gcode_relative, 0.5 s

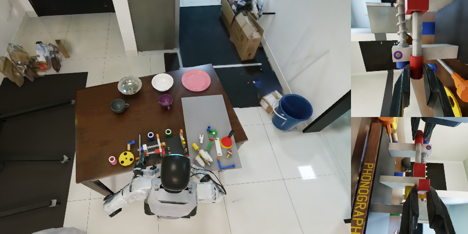R 228 63 95, 40 92 -1, 0 1 100, 13. L 228 195 93, 98 -4 -18, -18 -2 -98, 18. Camera -181 -16 1235, 51 3 -86, 7 -100 0

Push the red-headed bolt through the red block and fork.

T1 G91 G1 X0.0 Y0.0 Z0.0 A0.0 B0.0 C0.0 S0.5
T2 G91 G1 X-1.8 Y2.8 Z-2.4 A-0.2 B0.6 C-0.3 S4.1
